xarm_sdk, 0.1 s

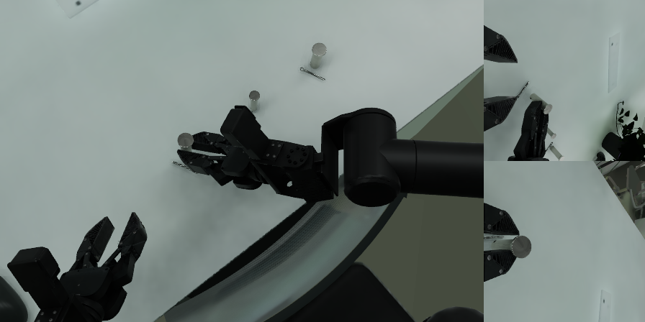R 488 -52 73, 70 43 -57, 43 -89 -14, 19. L 430 111 157, 54 -61 -58, -50 -79 36, 45. Camera 223 40 1002, 20 -15 -97, -61 -79 0
right.set_servo_cartesian([488.5, -52.3, 72.5, -166.4, -54.3, 14.9])
right.set_gripper_position(153)
left.set_servo_cartesian([429.6, 110.8, 157.1, 148.3, -46.8, -8.1])
left.set_gripper_position(357)

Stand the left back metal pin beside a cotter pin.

right.set_servo_cartesian([488.3, -50.5, 66.9, -178.9, -55.4, 29.0])
right.set_gripper_position(0)
left.set_servo_cartesian([426.0, 115.9, 159.0, 158.5, -49.7, -20.1])
left.set_gripper_position(363)
